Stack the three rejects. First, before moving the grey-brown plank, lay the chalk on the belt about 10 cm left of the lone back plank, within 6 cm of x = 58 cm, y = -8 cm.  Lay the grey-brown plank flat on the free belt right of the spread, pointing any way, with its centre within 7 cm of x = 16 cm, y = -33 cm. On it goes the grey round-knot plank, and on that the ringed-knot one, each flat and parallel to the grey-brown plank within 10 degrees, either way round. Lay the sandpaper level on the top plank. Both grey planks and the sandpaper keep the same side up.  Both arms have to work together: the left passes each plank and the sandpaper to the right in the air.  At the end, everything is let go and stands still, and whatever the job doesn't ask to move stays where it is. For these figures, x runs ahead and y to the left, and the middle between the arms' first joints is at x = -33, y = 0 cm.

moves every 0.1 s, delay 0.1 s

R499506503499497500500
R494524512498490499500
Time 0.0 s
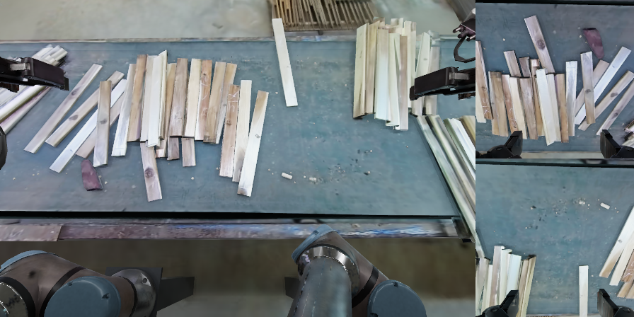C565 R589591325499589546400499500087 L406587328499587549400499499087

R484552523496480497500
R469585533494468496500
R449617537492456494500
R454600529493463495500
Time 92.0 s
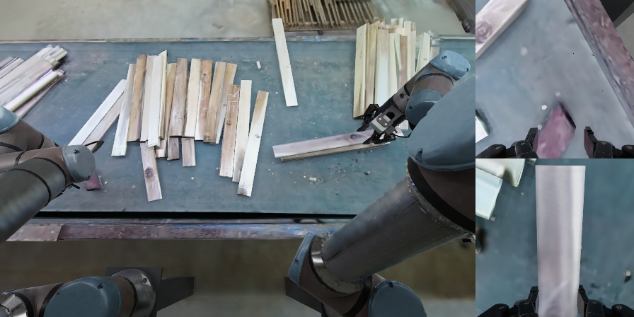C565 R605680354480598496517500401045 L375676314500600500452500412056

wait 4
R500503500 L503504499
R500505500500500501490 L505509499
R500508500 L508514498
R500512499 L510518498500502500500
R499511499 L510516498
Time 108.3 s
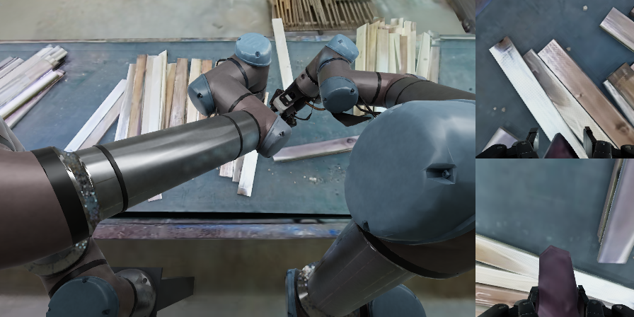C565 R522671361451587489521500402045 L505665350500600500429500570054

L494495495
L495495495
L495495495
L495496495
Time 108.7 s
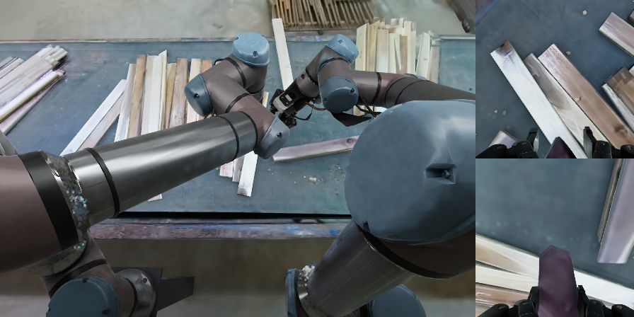C565 R522671361451587489521500402045 L504664349500600500429500570054

L496496496
L496497496
L497498497
L497498497
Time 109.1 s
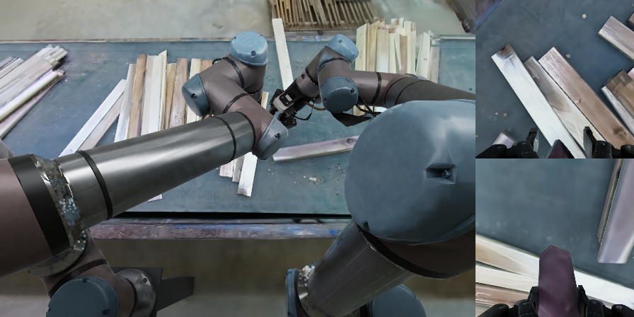C565 R522671361451587489521500402045 L503663348500600500429500570054

L497498497
L497498497
L497498497
L497498497
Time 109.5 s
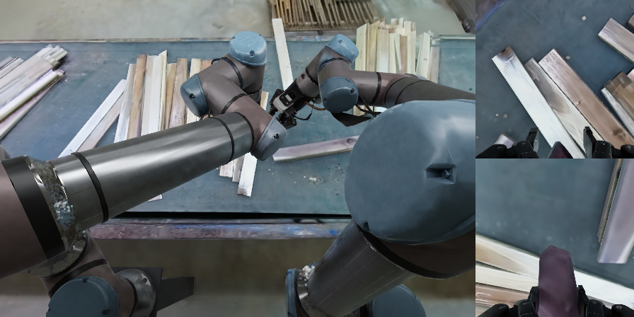C565 R522671361451587489521500402045 L502662347500600500429500570054

L497498497
L497497497
L497497497
L497497497
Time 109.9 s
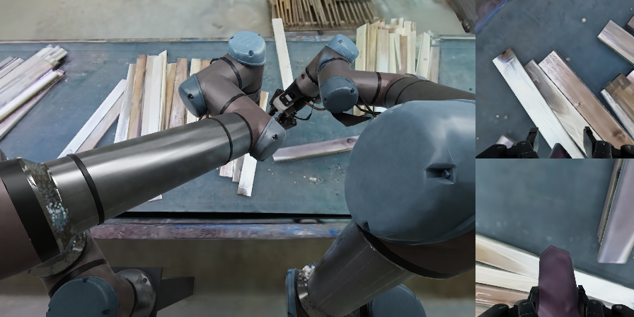C565 R522671361451587489521500402045 L502662347500600500429500570054

L497498497
L498498498
L498499498
hold
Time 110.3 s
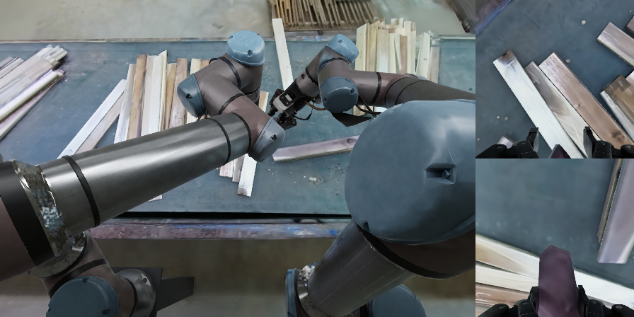C565 R522671361451587489521500402045 L501661346500600500429500570054

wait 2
R515502501
R553507502500502499490
R602512498500503499490
R648517487500505499490
R628514486500504500490
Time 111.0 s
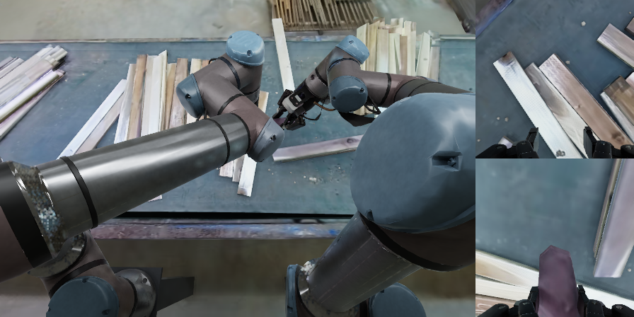C565 R534672362452587490520500402045 L501661346500600500429500570054

R640515473500505500490
R600510476500503501490
R601510469500504501490
R583508470500503501490
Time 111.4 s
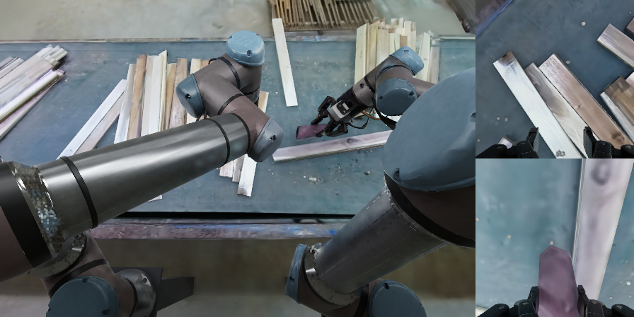C565 R566676358451587492516500401045 L501661346500600500429500570054

R561506476
R539503483
R521502490
R510500495
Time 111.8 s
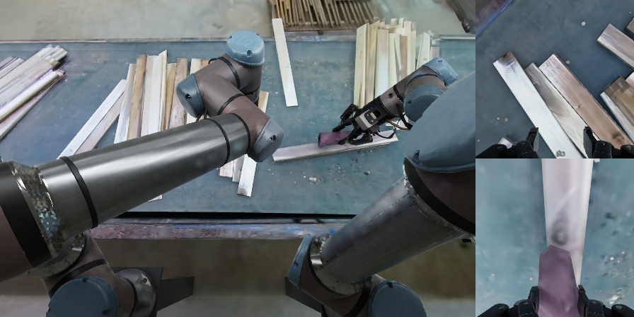C565 R582677352451587493514500401045 L501661346500600500429500570054

R504500497
R502500499
hold
hold
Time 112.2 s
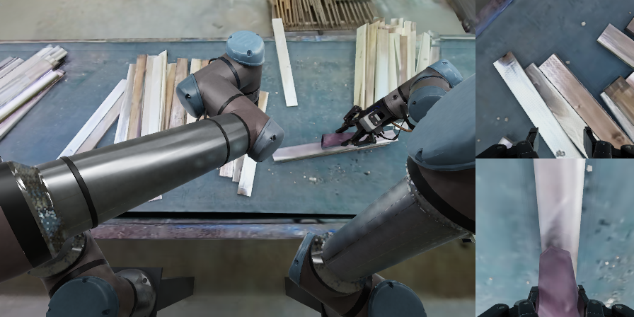C565 R584677351451587493514500401045 L501661346500600500429500570054

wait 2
R499506500
R499512500
R499512500
R499515500
R499515500
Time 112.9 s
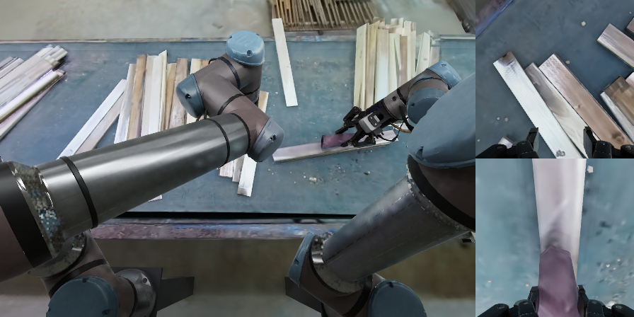C565 R584679351451587493514500401045 L501661346500600500429500570054

R499514500
R499514500
R499510500
R499507500
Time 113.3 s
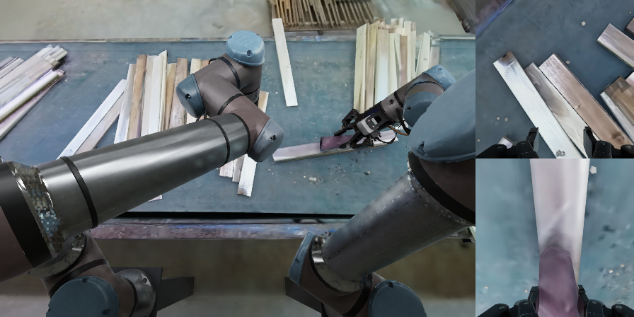C565 R584682351451587493514500401045 L501661346500600500429500570054

R499505500500500500527
R499503500500500500527
R499502500500500500527
R499501500500500500527
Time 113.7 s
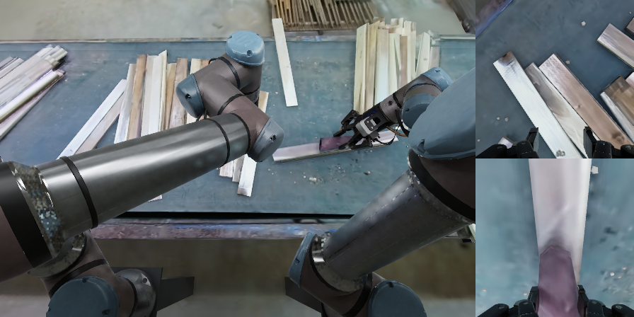C565 R584683351451587493514500401047 L501661346500600500429500570054

R500501500500500500522
R500500500500500500505
hold
hold
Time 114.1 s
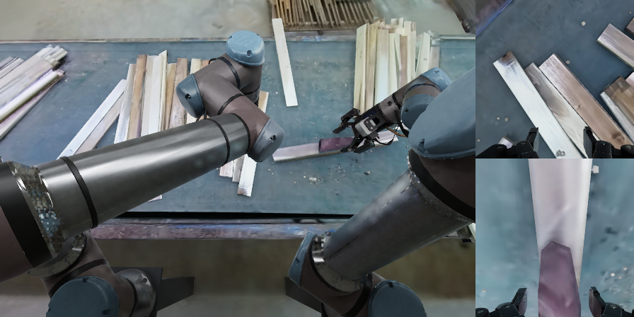C565 R584684351451587493514500401072 L501661346500600500429500570054

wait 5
R500494500
R500488501
R500487501
R501483501
R500481501
R500481501
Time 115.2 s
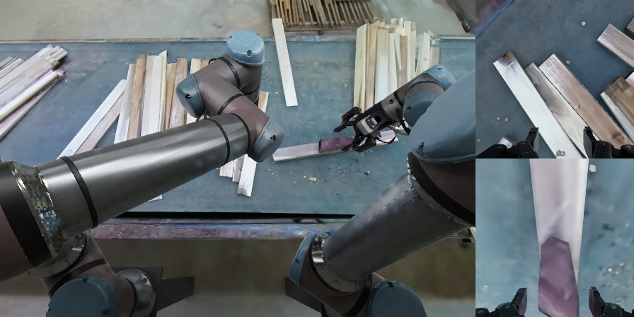C565 R584681351451587493514500401072 L501661346500600500429500570054

R500479501
R500478501
R500479501
R500478500
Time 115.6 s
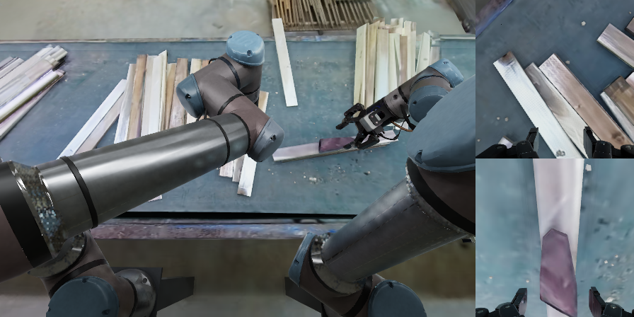C565 R584676351451587493514500401072 L501661346500600500429500570054

R500477500
R500479500
R500478501
R501478501
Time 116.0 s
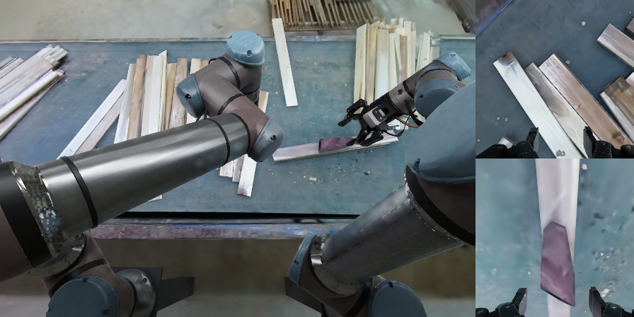C565 R583671351451587493514500401072 L501661346500600500429500570054

R501482501
R500487501
R500492500
R500496500
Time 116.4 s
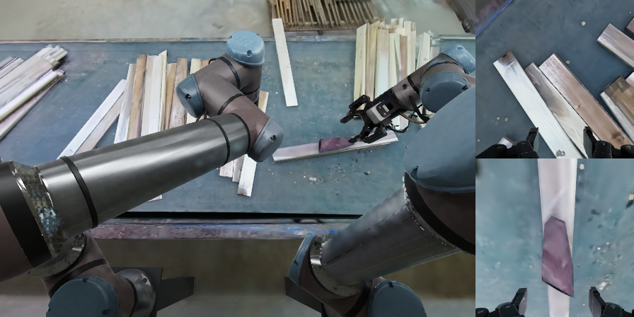C565 R584667351451587493514500401072 L501661346500600500429500570054

R500498500
hold
hold
hold
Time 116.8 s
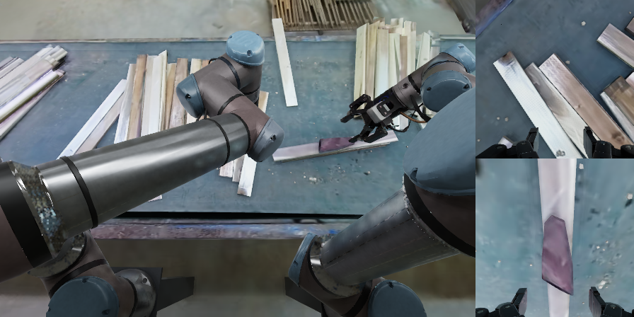C565 R584666351451587493514500401072 L501661346500600500429500570054

hold
hold
hold
hold
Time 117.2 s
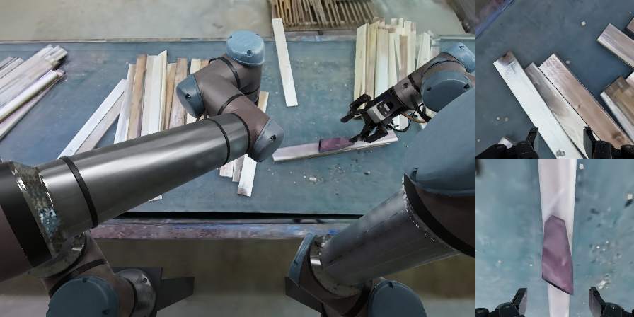C565 R584666351451587493514500401072 L501661346500600500429500570054

hold
hold
hold
hold
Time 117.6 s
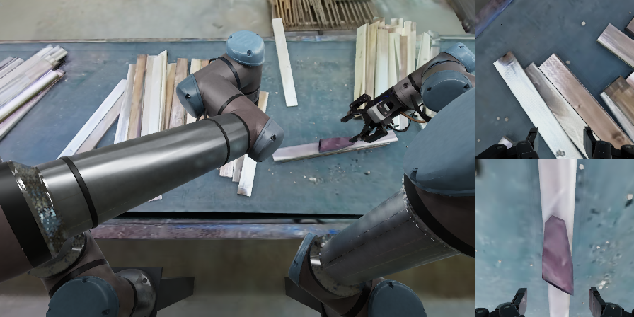C565 R584666351451587493514500401072 L501661346500600500429500570054

hold
hold
hold
